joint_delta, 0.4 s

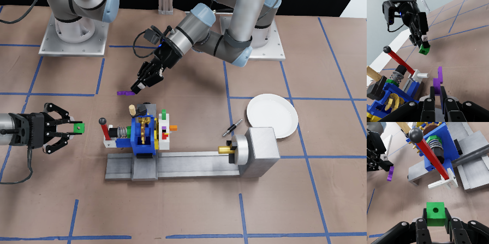R joints 73 -65 95 -81 -59 -104, 512 -246 120, -38 66 -65, 84 -5 -54, 29. L joints -119 -120 -140 53 72 42, 382 -86 138, 59 -68 -43, -79 -37 -49, 11. Camera 869 17 792, -49 6 -87, 2 100 5

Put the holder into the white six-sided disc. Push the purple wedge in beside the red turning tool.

R516488479499504656472 L570514502505380636489
